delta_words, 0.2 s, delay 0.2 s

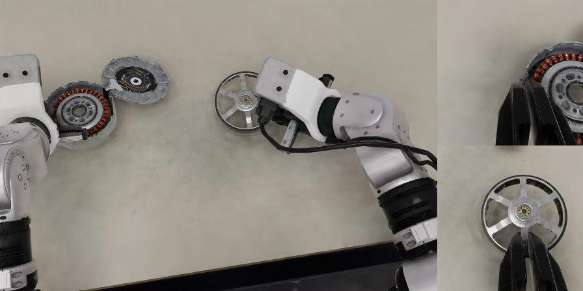R 65 645 363, -66 60 45, 38 -25 89, 7. L -229 625 346, -13 70 70, 99 3 15, 3. Camera 692, 0 90 43, 100 0 0

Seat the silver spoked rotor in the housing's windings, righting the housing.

R close 7 L right 3 up 27 tipaway 3 tipright 1 close 3
